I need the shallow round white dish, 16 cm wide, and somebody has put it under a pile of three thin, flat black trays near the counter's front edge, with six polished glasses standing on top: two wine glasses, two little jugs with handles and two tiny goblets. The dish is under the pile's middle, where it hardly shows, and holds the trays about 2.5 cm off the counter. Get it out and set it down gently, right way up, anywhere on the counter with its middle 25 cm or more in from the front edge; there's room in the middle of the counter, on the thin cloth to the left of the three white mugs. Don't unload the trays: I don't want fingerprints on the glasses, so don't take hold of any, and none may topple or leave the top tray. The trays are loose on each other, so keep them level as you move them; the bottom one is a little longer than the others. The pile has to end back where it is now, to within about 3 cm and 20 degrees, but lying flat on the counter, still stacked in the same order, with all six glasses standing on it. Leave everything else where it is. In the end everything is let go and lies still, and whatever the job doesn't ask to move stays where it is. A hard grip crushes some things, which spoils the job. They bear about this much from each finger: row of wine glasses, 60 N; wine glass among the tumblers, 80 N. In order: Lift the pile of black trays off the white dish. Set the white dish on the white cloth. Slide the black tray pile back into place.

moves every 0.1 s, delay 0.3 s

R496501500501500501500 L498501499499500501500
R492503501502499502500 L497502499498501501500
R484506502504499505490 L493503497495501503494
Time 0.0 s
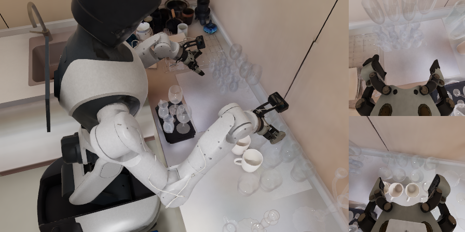C555 R592709389573560534542500409121e495721333 L535734496581559508510499401121e414729473

R477509502506499507490e492499482 L489506496494501505494
R471511503508498509483e489499475 L486506494492502505490
R468514499507497510489 L484508493490502506493
R478510498504498507493 L489505497494501504495
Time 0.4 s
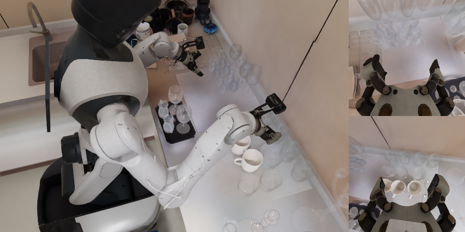C555 R587711390569562538543507410115e493721332 L533735494579562504509494401118e414729473

R478510499505499507487e488498480 L489505496494501504490e494498511
R470512502508498509487e484498475 L484508492490502506491e491497516
R472513499505498508492 L484508496492502506495
R472513499506499508486 L484508496492502506490
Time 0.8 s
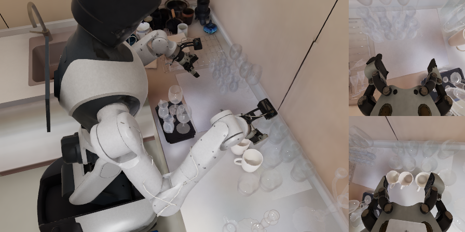C555 R575715391559565548544524413098e487722325 L528738491574567493507482402106e413729474

R468514501508498510487e478500481 L482510493490503508491e490495518
R468514502508498510492e479497478 L483510494490502507494e488493524
R470515498506498509488 L482511495491502507489
R467516501507498510489 L480511493489503508490
